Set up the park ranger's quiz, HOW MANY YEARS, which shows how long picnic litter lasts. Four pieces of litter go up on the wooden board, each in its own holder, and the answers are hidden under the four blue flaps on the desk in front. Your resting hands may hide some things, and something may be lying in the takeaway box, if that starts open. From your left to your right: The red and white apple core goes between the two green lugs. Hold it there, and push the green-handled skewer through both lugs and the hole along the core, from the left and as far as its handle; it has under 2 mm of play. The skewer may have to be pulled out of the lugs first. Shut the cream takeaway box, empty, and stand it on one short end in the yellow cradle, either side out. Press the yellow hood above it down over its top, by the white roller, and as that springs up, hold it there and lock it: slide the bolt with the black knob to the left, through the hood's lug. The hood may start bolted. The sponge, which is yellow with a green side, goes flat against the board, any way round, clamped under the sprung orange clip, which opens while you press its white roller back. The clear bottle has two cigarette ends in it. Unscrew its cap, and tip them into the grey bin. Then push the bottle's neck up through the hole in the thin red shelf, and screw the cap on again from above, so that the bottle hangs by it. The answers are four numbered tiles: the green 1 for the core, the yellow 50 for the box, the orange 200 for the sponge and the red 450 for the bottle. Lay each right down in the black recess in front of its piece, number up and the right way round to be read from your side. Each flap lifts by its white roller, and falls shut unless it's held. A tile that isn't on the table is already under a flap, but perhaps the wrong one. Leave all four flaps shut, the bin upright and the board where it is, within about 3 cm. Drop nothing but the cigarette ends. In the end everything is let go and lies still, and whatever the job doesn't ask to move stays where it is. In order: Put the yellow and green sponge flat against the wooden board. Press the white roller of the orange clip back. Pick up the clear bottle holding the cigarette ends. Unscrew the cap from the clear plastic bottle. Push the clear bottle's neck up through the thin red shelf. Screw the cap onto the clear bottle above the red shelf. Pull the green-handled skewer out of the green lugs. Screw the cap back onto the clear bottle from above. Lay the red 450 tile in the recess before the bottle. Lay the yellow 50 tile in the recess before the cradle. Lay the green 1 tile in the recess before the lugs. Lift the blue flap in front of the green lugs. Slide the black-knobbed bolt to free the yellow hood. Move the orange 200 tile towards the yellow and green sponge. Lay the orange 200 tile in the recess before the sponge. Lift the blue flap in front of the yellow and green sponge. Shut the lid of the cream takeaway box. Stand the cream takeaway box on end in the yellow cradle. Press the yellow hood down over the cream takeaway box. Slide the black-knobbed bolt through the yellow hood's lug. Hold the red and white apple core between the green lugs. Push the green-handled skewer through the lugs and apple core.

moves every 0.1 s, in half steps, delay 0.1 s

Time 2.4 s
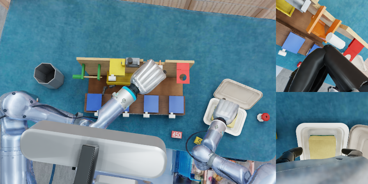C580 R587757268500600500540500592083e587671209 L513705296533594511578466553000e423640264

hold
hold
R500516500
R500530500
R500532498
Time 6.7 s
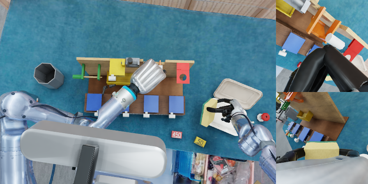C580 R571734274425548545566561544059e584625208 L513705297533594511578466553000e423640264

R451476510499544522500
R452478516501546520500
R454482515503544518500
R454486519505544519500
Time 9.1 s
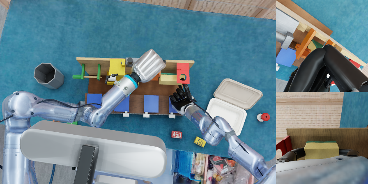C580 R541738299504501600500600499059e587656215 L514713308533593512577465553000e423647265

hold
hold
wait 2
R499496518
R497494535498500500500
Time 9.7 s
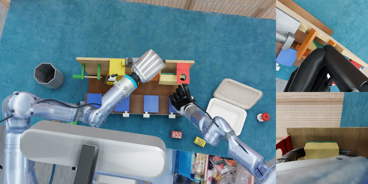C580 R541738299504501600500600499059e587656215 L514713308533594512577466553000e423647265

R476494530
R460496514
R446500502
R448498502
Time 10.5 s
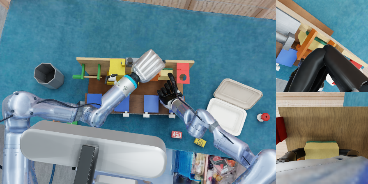C580 R528737304505501600500600499059e580659224 L513713308533594512577466553000e423647265

R480500501
R484500501
R486500502
R489500506
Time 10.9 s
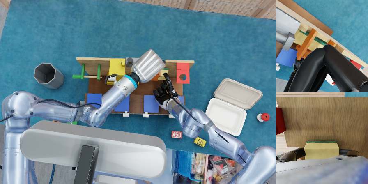C580 R524737304504501600500600499059e579661226 L513713308533594512577466553000e422647265

R492500511
R496500511
R499500504
hold
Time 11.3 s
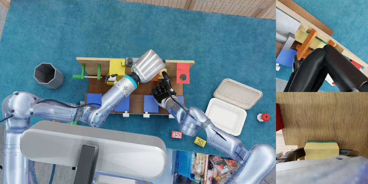C580 R523737306504501600500600499059e577661227 L513713308533594512577466553000e422647265

hold
hold
L500490490
L499480480
L502474471
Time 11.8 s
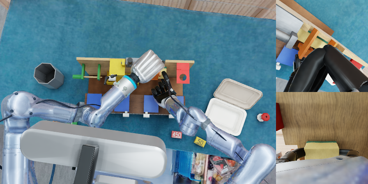C580 R523737306504501600500600499059e577661227 L513712307533594512577466554000e422646265

L503474469
R500500500500500500514 L507468479501500494514
R500500500500500500514 L507464493502498490506
R500500498500500500518 L492456542505490481500
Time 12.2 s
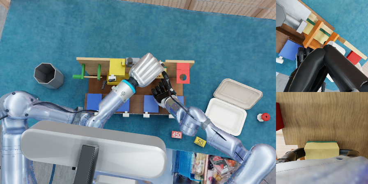C580 R523737306504501600500600499060e577661227 L512708303534593513575465556003e421643265

R502500498500500500517 L480450578506482473500
R507500483500500500510 L452450597510476472509
R513500468500500500505 L441454588510476472510
R529500455 L417470562506474475510
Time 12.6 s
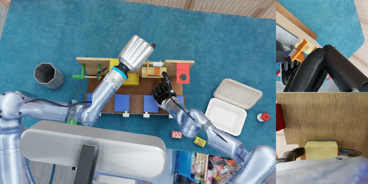C580 R523737303504501600500600499075e579661225 L504698320548585523558450564006e415646264

R541498449 L399478538504472477509
R538494456505492493500 L387492506499474480511
R525492464510482486500 L386496483497476482509
R505486479517470479500 L385502465494480485510
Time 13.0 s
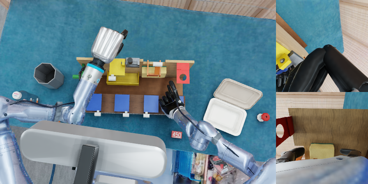C580 R530736294499499600503600501075e585660217 L481696326554577534536442573017e403650262

R488484488522464474500 L386500457494480485508
R478480491524462472500 L386500457494480485510
R478484487524462472500 L388498455493482483508
R480482489526464472496 L386500455497482482510
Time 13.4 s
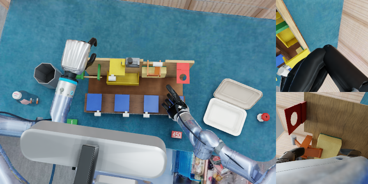C580 R528732292472485595520596521075e588660213 L456697318557572539517443581027e387652254

R480482489526466472500 L386500457501482480508
R476484490526466470500 L387508453503484479509
R476484488526466470500 L389512451507484479507
R476484488526468470500 L398522441506484477510
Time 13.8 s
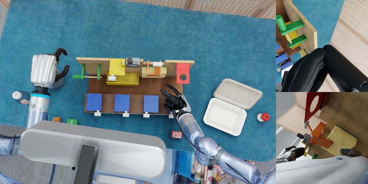C580 R523728290444477580532583546075e589661210 L431698309561563547497442581036e373654240

R476484488528470469500 L403528434506482477508
R475484486528470469500 L410534427506482475510
R473484484528470469500 L413536423508480470508
R471484484530470469500 L413542425505476467510
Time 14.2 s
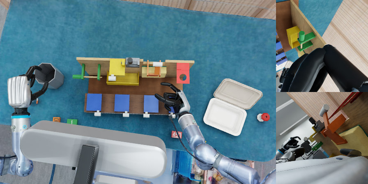C580 R518724288422479559535563569075e589663208 L410704295564549559475441577046e365662223

R471484484532472469500 L412546431505472467508
R471484482532474469496 L408552444503470465511
R469484483532474469500 L408558454500468464508
R467486481532474469500 L410570468500470464510
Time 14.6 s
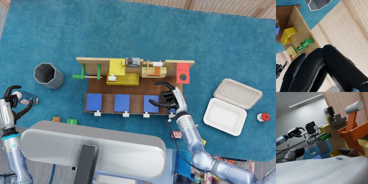C580 R512721285408489537531536588074e589665207 L390715282561531573445450567055e364672208

R467486481532476469500 L413580477502474461508
R466486479534476470500 L431596485500484460510
R464484479534476470500 L446608488497492458508
R466488479534480468500 L469610493494500462509
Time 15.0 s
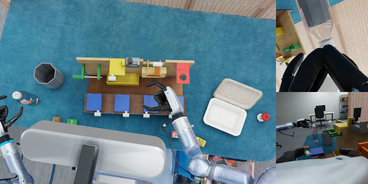C580 R505718281402505518518506598073e589668207 L372732277555513583422470556065e367680200

R464486479535480468500 L483606495494506464507
R462486476536478470494 L497590496493508471507
R462486476538478470494 L506578497490510477506
R462488476538480470500 L508556501495508481505
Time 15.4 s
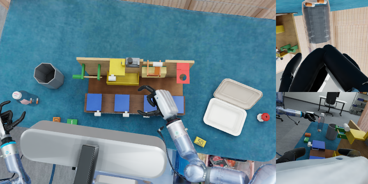C580 R498715276404526507501477597068e587671209 L366752274558502582419492558072e371688199

R460488476538482470500 L508542501496506486500
R459488474538482470500 L513522504497506492500
R459488472538482472500 L513508506
R459490472540482471500 L511502506
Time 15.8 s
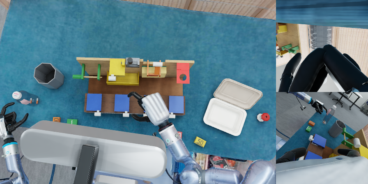C580 R491713271412547505479453586066e585674211 L366759274560500580420500560073e374691200

R459492472540482471500 L511502506
R459494472538484472495 L511502506
R459494472538484472495 L511502506
R463494473535486478500 L509500505
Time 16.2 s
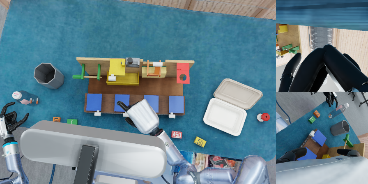C580 R484712266422562511460438568063e582677214 L366759274560500580420500560073e374691200

R468494477531488481500 L505500503
R477496483524490484500
R480496487517492489500
R489500492507496495500
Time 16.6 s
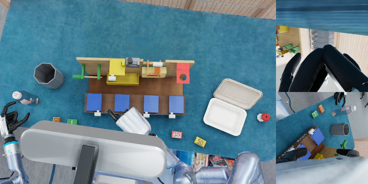C580 R477710262432570521444432548061e579679216 L367759274561500579421500561073e374691200

R493498495
hold
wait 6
L513500516
L521500529
